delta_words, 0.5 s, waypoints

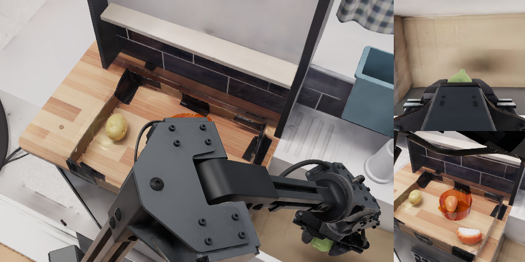R 182 614 167, 0 100 1, 89 1 -45, 32. Camera 751, 0 87 50, 100 0 0

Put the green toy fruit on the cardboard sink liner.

R right 5 down 50 ccw 1 tipright 1 close 32
